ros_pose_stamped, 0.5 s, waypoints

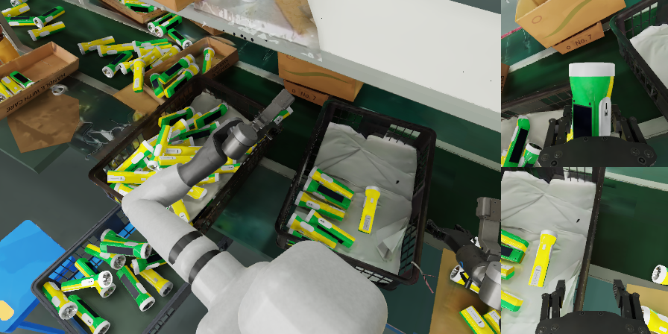R 514 -146 240, 66 38 -65, 50 -87 0, 62. L 482 413 260, 82 21 -53, 1 -94 -35, 48. Camera -77 17 1030, 41 36 -84, 67 -74 1
right_pose: {position: {x: 0.5142, y: -0.1457, z: 0.2399}, orientation: {x: -0.877, y: -0.233, z: -0.407, w: 0.107}}
right_gripper: {position: 0.0621}
left_pose: {position: {x: 0.4824, y: 0.4135, z: 0.2602}, orientation: {x: -0.870, y: 0.077, z: -0.458, w: 0.162}}
left_gripper: {position: 0.0484}

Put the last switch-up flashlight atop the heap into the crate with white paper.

right_pose: {position: {x: 0.5143, y: -0.1448, z: 0.2406}, orientation: {x: -0.876, y: -0.232, z: -0.409, w: 0.107}}
right_gripper: {position: 0.0623}
left_pose: {position: {x: 0.6332, y: 0.2740, z: 0.2444}, orientation: {x: -0.920, y: -0.067, z: -0.385, w: 0.023}}
left_gripper: {position: 0.0184}
